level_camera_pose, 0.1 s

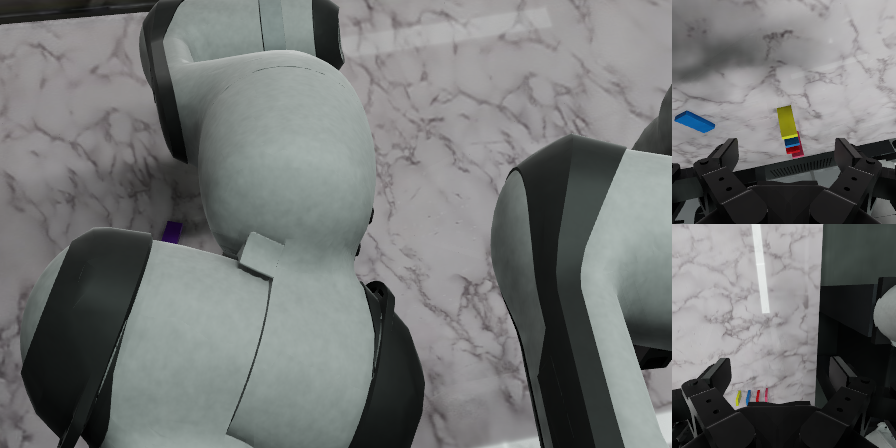R 221 643 236, -1 100 -4, 10 -3 -99, 85. L -28 868 369, 10 73 -68, 99 -16 -2, 85. Camera 945, 0 91 43, 100 0 0
R555661309499600496510497401085 L493717342510573432599484498085

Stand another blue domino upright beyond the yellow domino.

L487710341513571431582453467085
